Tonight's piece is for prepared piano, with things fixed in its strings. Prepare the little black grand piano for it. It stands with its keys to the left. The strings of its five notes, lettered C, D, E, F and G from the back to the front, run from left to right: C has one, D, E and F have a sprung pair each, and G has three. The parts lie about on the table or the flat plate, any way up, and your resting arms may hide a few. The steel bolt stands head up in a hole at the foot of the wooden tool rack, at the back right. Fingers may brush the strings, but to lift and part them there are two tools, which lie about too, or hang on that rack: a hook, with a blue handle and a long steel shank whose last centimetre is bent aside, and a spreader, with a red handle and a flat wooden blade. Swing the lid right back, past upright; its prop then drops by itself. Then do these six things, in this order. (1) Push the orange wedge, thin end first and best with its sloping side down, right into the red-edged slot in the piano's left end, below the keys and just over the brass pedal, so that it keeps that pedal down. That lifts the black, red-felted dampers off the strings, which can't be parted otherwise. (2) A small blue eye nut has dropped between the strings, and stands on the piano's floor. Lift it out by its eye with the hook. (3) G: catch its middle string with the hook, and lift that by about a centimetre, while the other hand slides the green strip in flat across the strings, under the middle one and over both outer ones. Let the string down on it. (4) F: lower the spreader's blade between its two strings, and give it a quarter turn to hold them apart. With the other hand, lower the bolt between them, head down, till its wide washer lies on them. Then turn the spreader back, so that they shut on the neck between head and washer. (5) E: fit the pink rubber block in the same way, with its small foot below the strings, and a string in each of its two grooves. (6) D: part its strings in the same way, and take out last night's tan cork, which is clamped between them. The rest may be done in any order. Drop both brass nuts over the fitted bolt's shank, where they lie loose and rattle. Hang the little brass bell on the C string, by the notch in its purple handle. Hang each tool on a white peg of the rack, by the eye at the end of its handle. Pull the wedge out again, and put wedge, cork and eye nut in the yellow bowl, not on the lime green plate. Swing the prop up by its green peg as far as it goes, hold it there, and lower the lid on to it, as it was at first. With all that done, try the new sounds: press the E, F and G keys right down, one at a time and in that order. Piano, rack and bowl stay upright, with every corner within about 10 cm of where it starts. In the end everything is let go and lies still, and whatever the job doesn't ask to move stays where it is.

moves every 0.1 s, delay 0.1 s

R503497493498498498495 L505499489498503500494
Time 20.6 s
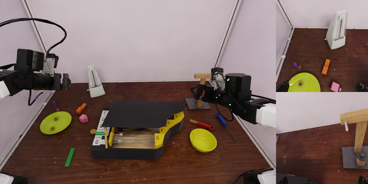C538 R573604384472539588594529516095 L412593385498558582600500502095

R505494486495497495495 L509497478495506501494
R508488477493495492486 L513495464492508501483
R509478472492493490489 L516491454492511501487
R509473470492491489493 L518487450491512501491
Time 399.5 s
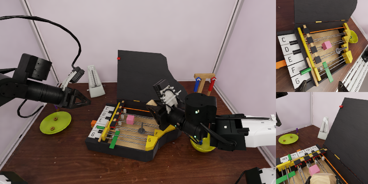C538 R515592345436524573573492568030 L449594350568563538571458444045

R534527500482512493490 L458531500496498511500
R534525500483512493490 L458531500496498510494
R535523501483512493490 L458531499496498510494
R535519502483512494490 L458531499496498510495
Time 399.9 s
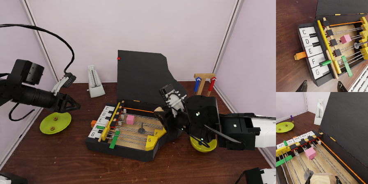C538 R522599344442538572577496564030 L438601353560569541577465447039

R535516502484512494490 L459530498497499510500
R534516500484512495490 L460529499497499510500
R532517498483511494490 L460530499497498510500
R532519497483510494490 L459531500496498510500
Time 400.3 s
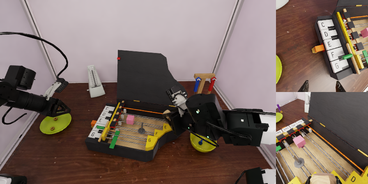C538 R531604345453551572583500555030 L425608355551574544582474449038

R532518496482510494490 L459533501496497510500
R532518495483510495490 L457534502495496510500
R532517494483509495490 L457534502496496511500
R532517494483509495490 L457532505497496511500
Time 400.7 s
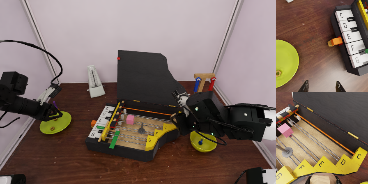C538 R539609345462563567588503547030 L413616356542579545586481453038

R532516494483509495490 L457530507499496511500
R531516494483509495490 L456530508499496511500
R531516493482509495490 L455529508499496511500
R531516493482509495490 L455529508499496511500
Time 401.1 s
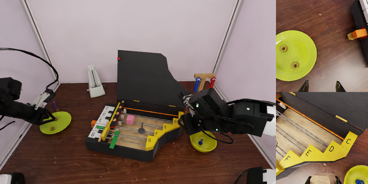C538 R548614345472576559593505537030 L399625359531583546590491457038

R532518492481509494490 L458531509500496511500
R533520491480509493490 L461535510500496510500
R529520490482508493490 L468531509500496508500
R532522490480508493490 L479528509500497505500
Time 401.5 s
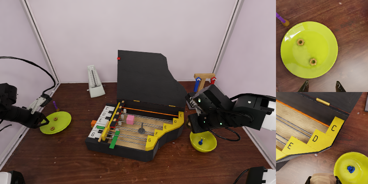C538 R556619345480584551596506528030 L390634361523585547591498459038

R535523489478509493490 L490524509500498503500
R539525489476511492490 L495517506
R537524488476509492490 L497511503
R528519487480505493490 L497506500498497500500
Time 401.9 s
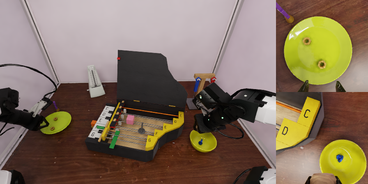C538 R567626345491594534599504513030 L387638364520585549591502459038

R522517487483503494490 L498504498498497499500
R517515488486502495490 L499505497497498499500
R514514490488501496490 L500506496497498499500
R513514490489501496490 L500506495496498499500
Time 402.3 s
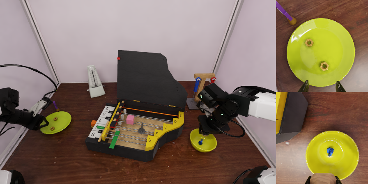C538 R571630344495596526600503509030 L387638364519585550591503459038

R512513490490501496490 L500506495496498499500
R511512489491500496490 L500506495496498498500
R509513488492500497490 L501506495496498498500
R508514488493499497490 L501506495496498498500
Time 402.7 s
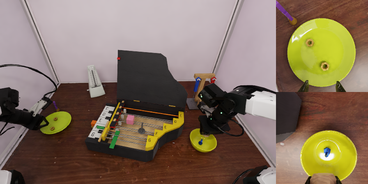C538 R573631345496597523600502508030 L387638364519585550591504460038

R507516488493499497490 L501506495496498498500
R506516490494499497490 L501506495496498498500
R506513491495500497490 L501506495496498498500
R506511492495500497490 L501506495496498498500
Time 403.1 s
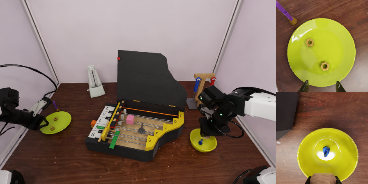C538 R573634344496598521600502508030 L387638364519585550591503460038

R506508492495500497490 L501504495497498498500
R506507492495500497490 L501503496497498499500
R506507491495500497490 L501502496
R506507491495500497490 L501502496
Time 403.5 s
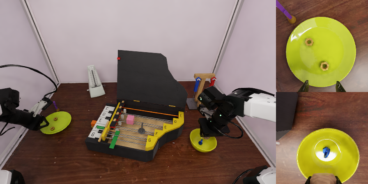C538 R573634344496598521600502508030 L387639364519585549592503460038

R506507491495500497490 L501502496
R506507491495500497490 L501502496
R506507491495500497490 L502502496
R506507491495500497490 L502502496
R505505492496500498490 L502502496
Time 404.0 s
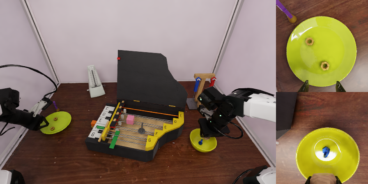C538 R574635343497598520600501508030 L387639364518585549592503461038

R504503494497500498490 L502502496
R503501496 L502502496
R502500498 L501502496
R502500498 L501501497
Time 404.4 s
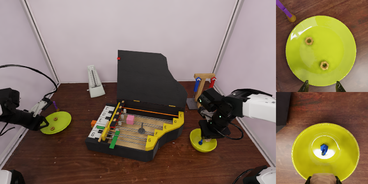C538 R574636342498598518600500508030 L387639364519586548592502461038

L501501498
hold
hold
hold
R501504499
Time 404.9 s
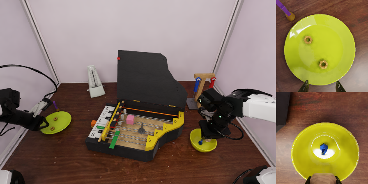C538 R575636342498598518600500508030 L387639363519586547592501461038

R501507500
R501515501
R500518503
R499516506
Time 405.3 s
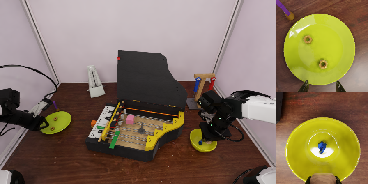C538 R576640340500599515600499508030 L387640363519586547592501461038

R497513508503500502490
R496510510504500502490
R496510509504500502490
R496509507503499502490
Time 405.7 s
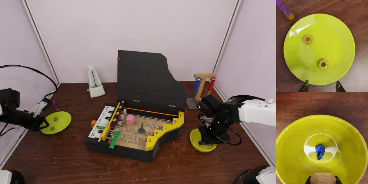C538 R576644340500599515600498508030 L387640363519586547592501461038

R496507507503499502490
R496506508503500502490
R496507507503500502490
R496507507502500502490
